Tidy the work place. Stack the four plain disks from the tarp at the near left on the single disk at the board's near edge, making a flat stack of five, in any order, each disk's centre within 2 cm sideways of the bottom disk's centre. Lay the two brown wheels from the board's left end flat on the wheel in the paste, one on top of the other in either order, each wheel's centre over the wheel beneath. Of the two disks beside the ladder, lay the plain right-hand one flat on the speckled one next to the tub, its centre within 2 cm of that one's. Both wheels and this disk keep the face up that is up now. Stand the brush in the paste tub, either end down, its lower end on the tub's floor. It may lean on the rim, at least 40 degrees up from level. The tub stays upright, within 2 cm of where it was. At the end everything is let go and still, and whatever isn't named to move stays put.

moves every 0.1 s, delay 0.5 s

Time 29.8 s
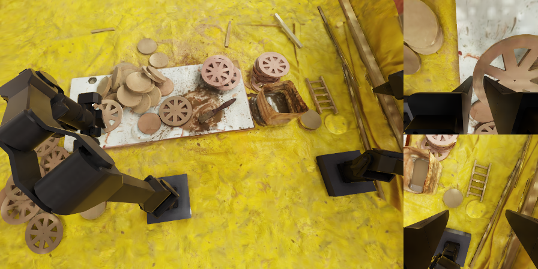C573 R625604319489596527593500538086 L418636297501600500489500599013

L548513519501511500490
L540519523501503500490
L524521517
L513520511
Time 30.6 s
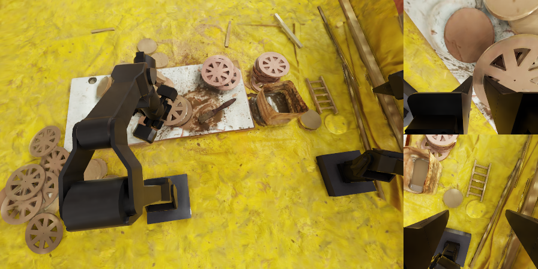C573 R625604319489596527593500538086 L463641307501600500538500592013

hold
hold
L500500500500500500514
L500500500500500500511
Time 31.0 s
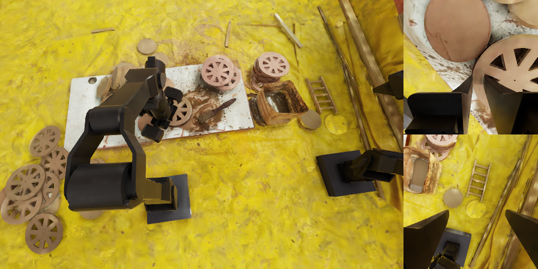C573 R625604319489596527593500538086 L466647309501600500538500592013

L499490499500500500510
L498479499
L482481488501498500540
L467489476502496501540
L451497465503491503540
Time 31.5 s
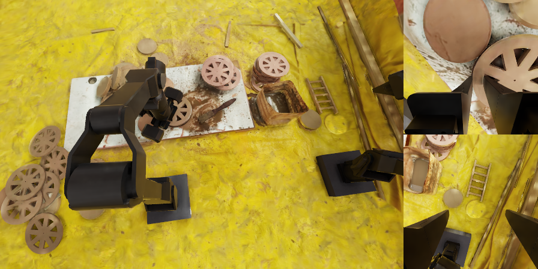C573 R625604319489596527593500538086 L466647309501600500538500592020

L445499460503488503527
L444501452502484503514
L447502448502483504500
L459506440500482505500
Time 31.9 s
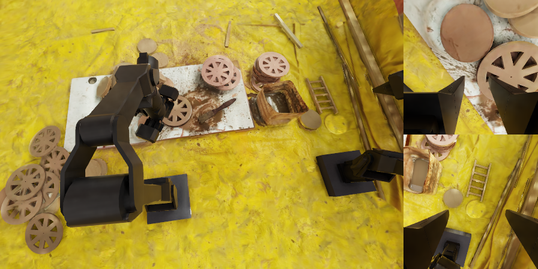C573 R625604319489596527593500538086 L461641306501600501536499593047

L469508435500482505500
L480513438499482504500
L484515443499482504500
L490513460499487503500
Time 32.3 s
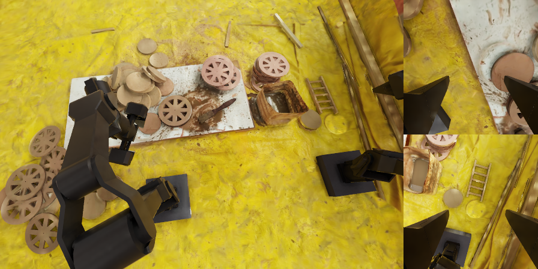C573 R625604319489596527593500538086 L442641291497600504521497598085

L493510472499491502500
L496505488499496501500
L498502497
hold
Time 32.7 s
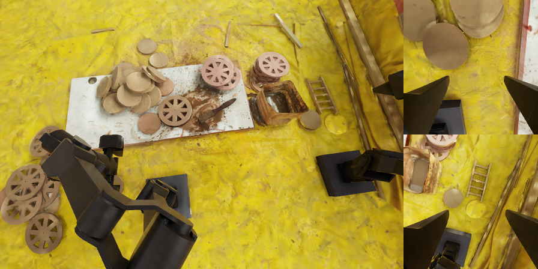C573 R625604319489596527593500538086 L428645264490599502492497600085

hold
hold
hold
L496506498499502500500
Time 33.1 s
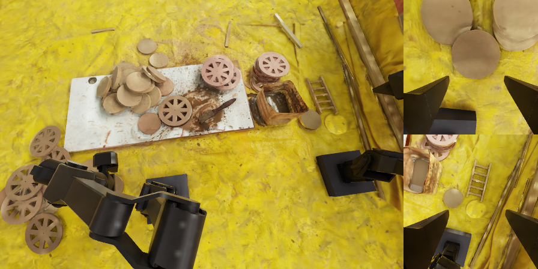C573 R625604319489596527593500538086 L425648254487599499482498598085

L494513496497503498500
L494515496498502498500
L496514497
L496510498
L496507499
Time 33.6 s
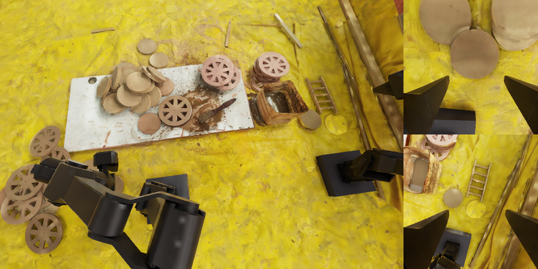C573 R625604319489596527593500538086 L425649254487599499482499598085

L498504500500501500460
L500502500500501500460
L501501501500500500460
L501501501500500500460
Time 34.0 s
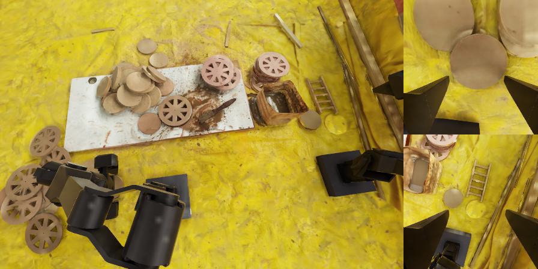C573 R625604319489596527593500538086 L423654253489599497484501599085

L501501500500500500460
hold
hold
L502490501
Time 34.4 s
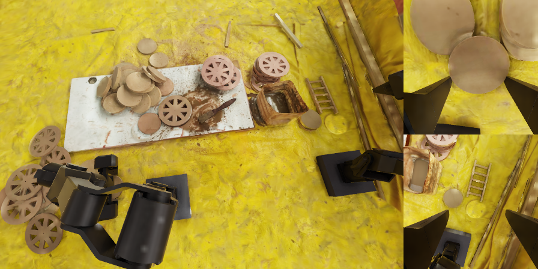C573 R625604319489596527593500538086 L422655253488599497484501599077

L502478501
L507471515500512499490
L515471528499524497490
L520481543499542497490
L523490550499553497490
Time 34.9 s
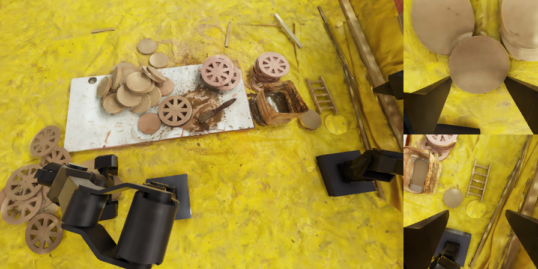C573 R625604319489596527593500538086 L422655253488599497484501599077

L526495553498557497490
L526494553498555497490
L526494552498552497490
L526494553498551498490
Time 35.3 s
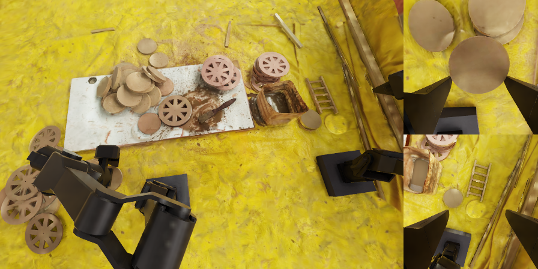C573 R625604319489596527593500538086 L426645260490599499507502600076

L525496550498544498490
L523498546498538498490
L517507534499520498490
L512514526500507500490
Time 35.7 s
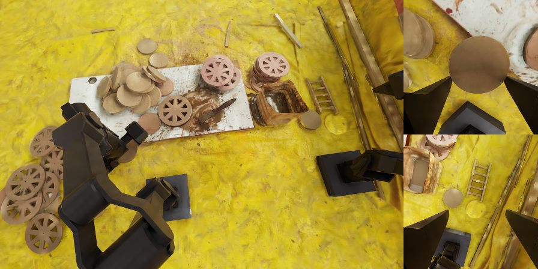C573 R625604319489596527593500538086 L436642281495600502575502567076

L506515513
L502511505
L500505500
L500502499
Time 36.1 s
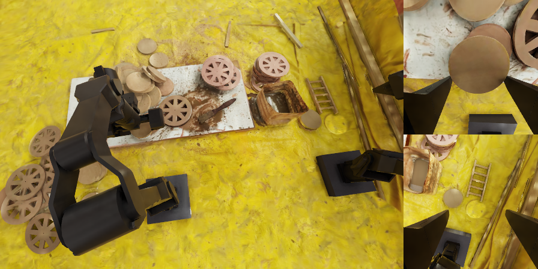C573 R625604319489596527593500538086 L445641300500600501599500515076

hold
hold
hold
L500501499500500499514
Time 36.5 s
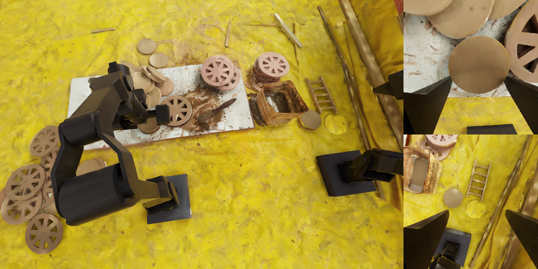C573 R625604319489596527593500538086 L448646305500600502599500513076

L500501499500500499510
L501492496500500500510
L501483492
L488481482501490500500
L476485473502479499500
